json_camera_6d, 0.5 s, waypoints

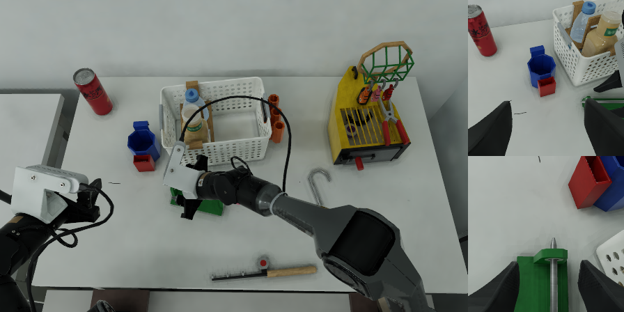R -126 76 842, -58 9 81, 24 -93 27, 45. L -276 48 638, 19 -46 86, 97 20 -11, 56. Camera 854, -3 -44 -90
{"right": {"position": [-0.126, 0.076, 0.842], "rotation": [-0.780, -0.351, -0.518, 0.237, -0.932, 0.274], "gripper": 0.045}, "left": {"position": [-0.276, 0.048, 0.638], "rotation": [0.116, -0.863, -0.491, 0.974, 0.196, -0.114], "gripper": 0.056}}

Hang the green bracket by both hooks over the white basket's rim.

{"right": {"position": [-0.143, 0.075, 0.864], "rotation": [-0.774, -0.354, -0.525, 0.243, -0.932, 0.271], "gripper": 0.046}, "left": {"position": [-0.276, 0.048, 0.638], "rotation": [0.117, -0.863, -0.491, 0.974, 0.196, -0.112], "gripper": 0.056}}
